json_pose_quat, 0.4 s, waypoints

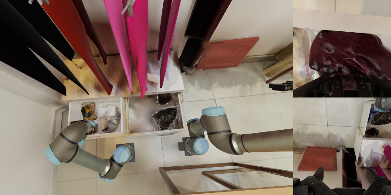R 268 -577 1103, 48 0 -88, -4 100 -2, 88. L 287 747 290, 29 2 -96, -6 100 0, 18. Camera 41 109 1764, 32 -3 -95, -10 -100 0
{"right": {"position": [0.268, -0.577, 1.103], "rotation": [0.248, -0.020, 0.969, -0.007], "gripper": 0.088}, "left": {"position": [0.287, 0.747, 0.290], "rotation": [0.147, -0.032, 0.989, 0.005], "gripper": 0.018}}

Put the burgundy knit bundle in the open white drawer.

{"left": {"position": [0.321, 0.713, 0.455], "rotation": [0.148, -0.032, 0.988, 0.007], "gripper": 0.000}}
